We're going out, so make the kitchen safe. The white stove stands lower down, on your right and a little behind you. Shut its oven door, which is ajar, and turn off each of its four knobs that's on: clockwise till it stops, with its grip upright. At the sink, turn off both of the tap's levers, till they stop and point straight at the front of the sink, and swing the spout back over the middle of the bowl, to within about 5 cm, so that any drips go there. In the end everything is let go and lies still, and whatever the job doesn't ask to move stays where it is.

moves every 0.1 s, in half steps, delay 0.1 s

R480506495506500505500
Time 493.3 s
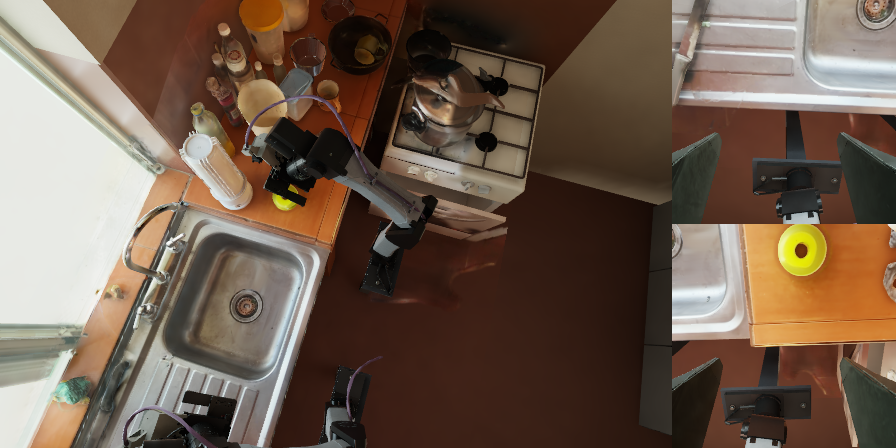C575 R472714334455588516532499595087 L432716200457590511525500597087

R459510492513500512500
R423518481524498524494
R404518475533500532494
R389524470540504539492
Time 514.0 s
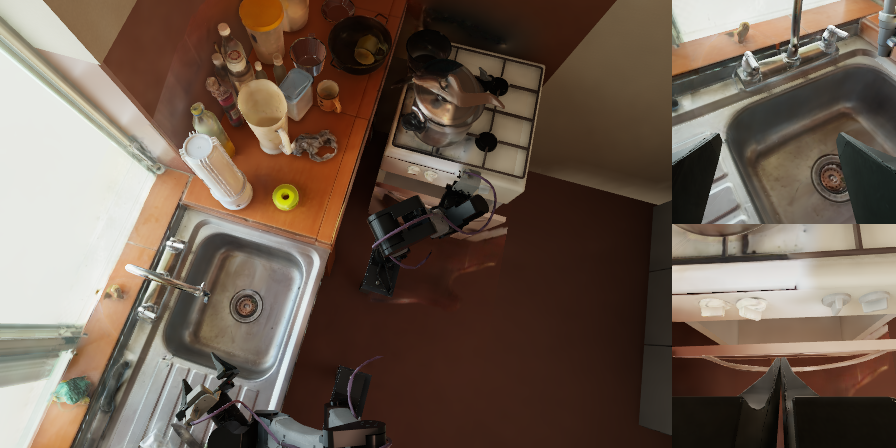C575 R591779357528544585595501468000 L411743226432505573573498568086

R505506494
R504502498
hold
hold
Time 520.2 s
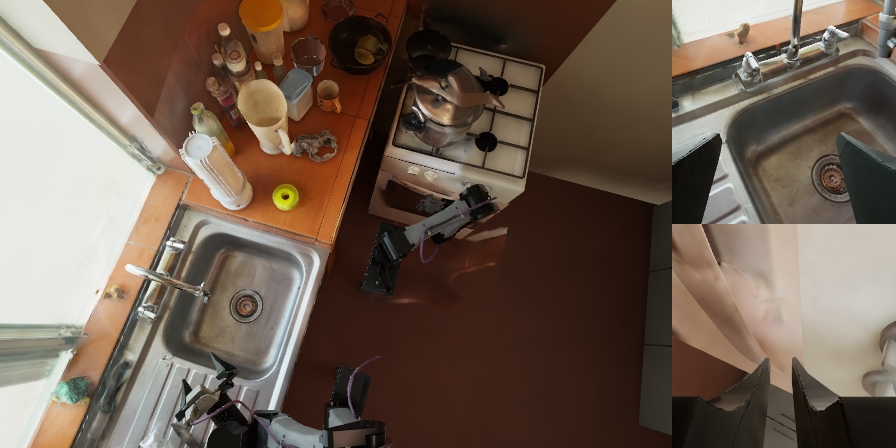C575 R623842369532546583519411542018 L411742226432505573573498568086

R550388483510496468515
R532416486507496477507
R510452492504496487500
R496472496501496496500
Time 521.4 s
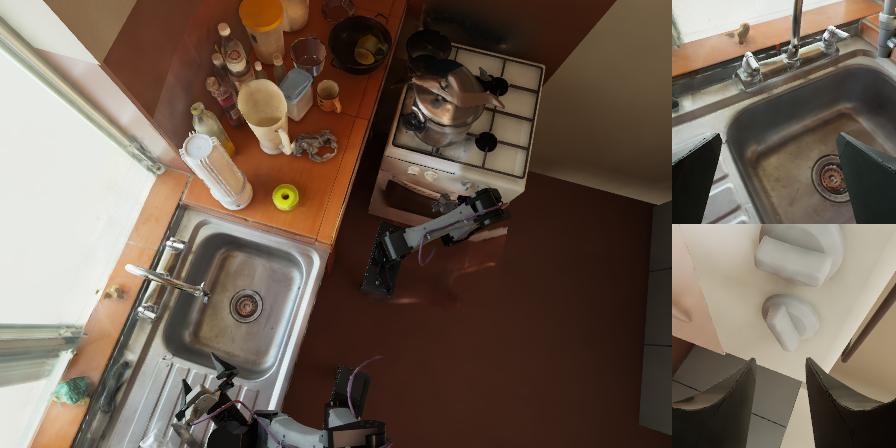C575 R633823366539533586501407536036 L411742226432505573573498568086

hold
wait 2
R504504514
R507506525
R512508535501502499500
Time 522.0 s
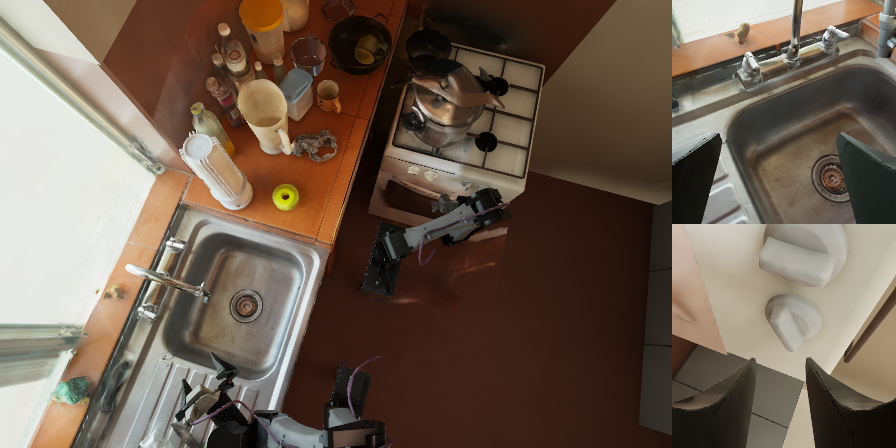C575 R632823366539534586502407536036 L411742226432505573573498568086

R515512543
R509516532
R502522515
R497528503499506507500
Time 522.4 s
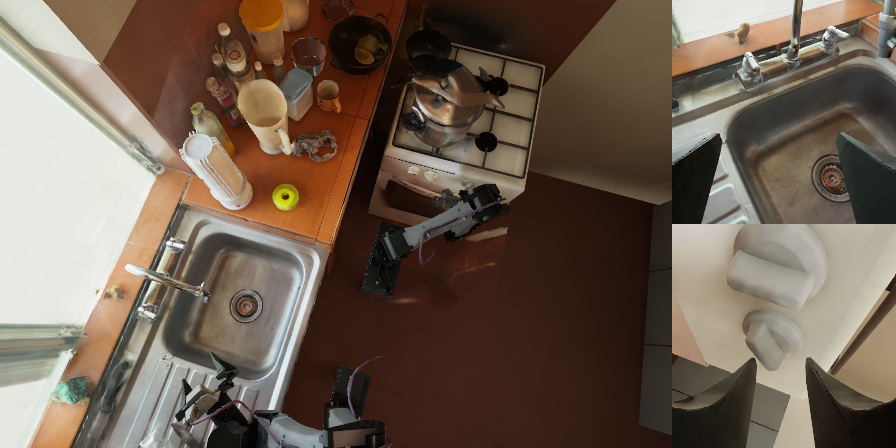C575 R635821371539531587498406535036 L411742226432505573573498568086

R497526503500504506500
R496528502500504506500
R494528503499504504500
R493524502
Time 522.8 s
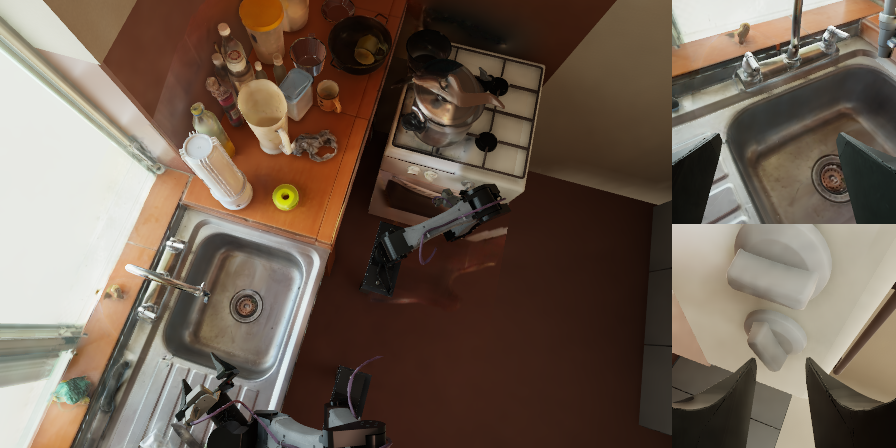C575 R635822371539531586499406534036 L411742226432505573573498569086

R496514502
hold
hold
hold
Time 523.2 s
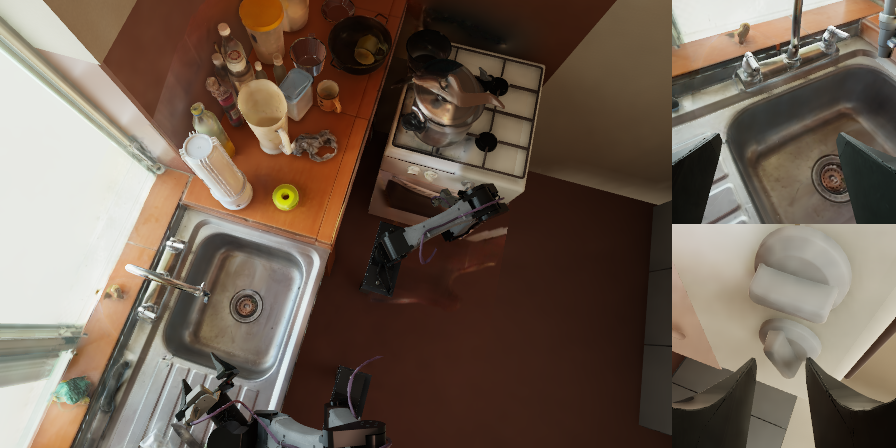C575 R634825371540533586501406535036 L411742226432505573573498569086

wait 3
R501502501500498500494
R503506503500500500494
R504508504501500501490
R503510503501500501493
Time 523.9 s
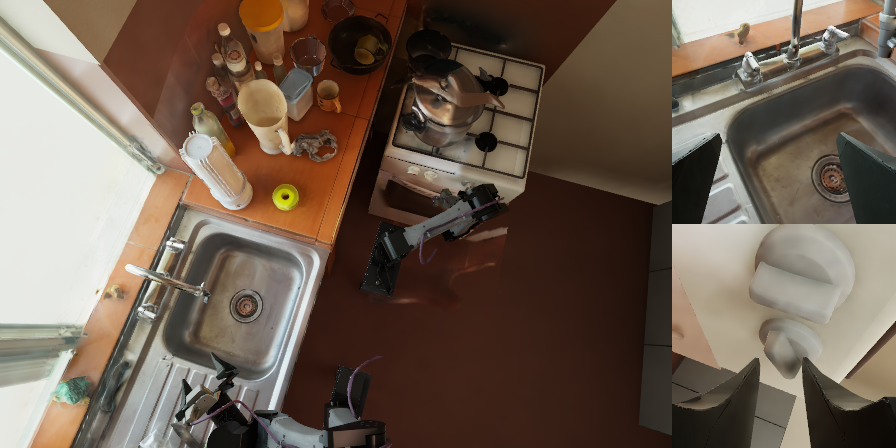C575 R635825371540532586500406535029 L411742226432505573573498569086

R503506506501500501489
R505508507500500503492
R503508508500502506490
R502508510502502510494
